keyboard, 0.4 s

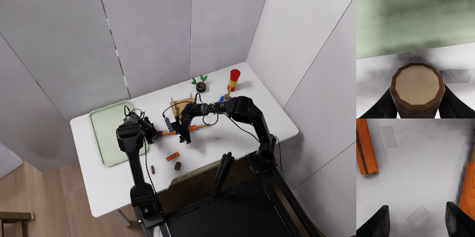R 1 1219 646, -21 97 -9, -38 0 93, 48. L -134 1273 690, 44 89 10, -21 0 98, 34. Camera 1292, 0 85 53, 100 1 0

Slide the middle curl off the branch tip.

R> d18 f8 w37 e4 L> x11
